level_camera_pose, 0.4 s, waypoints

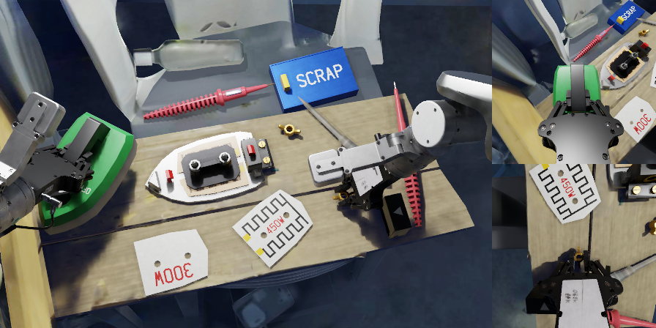R 156 1036 308, -41 90 -11, -25 0 97, 16. L -243 928 332, 33 71 62, 89 0 -46, 22. Camera 1119, 0 95 33, 100 0 0
R539759327459590489475500597016 L439732333533571562589500454022

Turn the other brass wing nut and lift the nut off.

R539760327459591489475500597000 L439732333533571562589500454000
